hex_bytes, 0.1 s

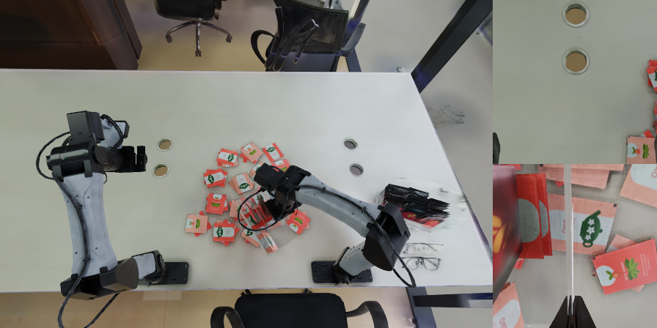R 133 859 265, 2 100 -3, 86 0 51, 2. L -323 664 358, -2 88 48, 100 0 3, 98. Camera 969, 2 89 46, 100 -2 0

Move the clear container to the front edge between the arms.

7F971A80F7FC7E8636FFF800800800800800800000
